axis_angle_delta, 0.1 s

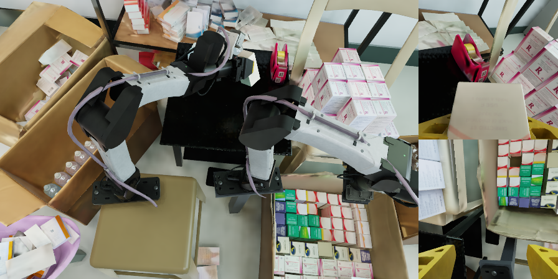R -57 -424 468, 23 -21 -95, -95 16 -27, 59. L 317 -194 495, 43 -81 -41, -68 -59 45, 38. Camera -245 -14 1202, 41 -7 -91, -9 -100 3

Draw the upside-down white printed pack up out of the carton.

right position: -2.4 -1.2 -2.4; rotation: 0.74 0.67 0.01 4.1; gripper: 6.0
left position: 0.1 -0.6 1.1; rotation: 0.40 -0.92 0.01 6.3; gripper: 3.3
